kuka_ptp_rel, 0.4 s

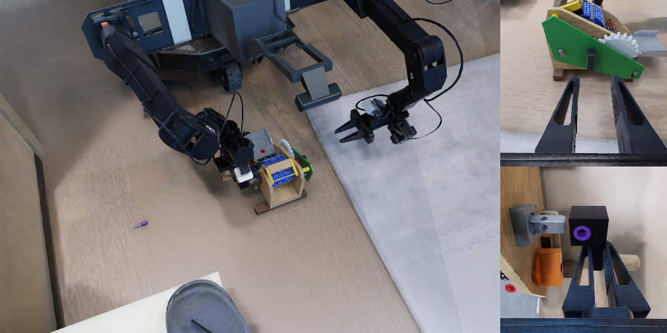R joints 40 105 -38 -65 -39 1, 256 -142 100, 26 0 -97, -1 -100 0, 10. L joints 3 107 -63 -11 -83 104, 274 189 156, -1 -98 -17, -100 1 0, 26. Camera 806 -337 1129, -47 20 -86, 39 92 0

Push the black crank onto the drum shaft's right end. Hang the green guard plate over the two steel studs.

R: PTP_REL {A1 0.71, A2 0.65, A3 -0.96, A4 0.33, A5 -0.73, A6 0.03}
R: GRIP(0.0)
L: GRIP(27.8)
